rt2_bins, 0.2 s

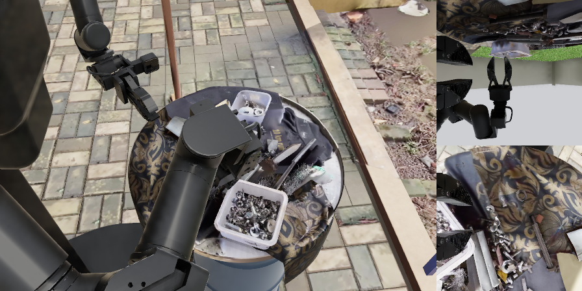R 360 -22 88, -12 22 -97, 87 50 0, 37. L 201 190 135, 57 -82 0, -1 0 100, 21. Camera 327 -510 824, 4 64 -77, 100 -6 0

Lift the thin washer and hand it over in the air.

0 107 141 127 113 121 136 164 128 128 128 128 128 128 201
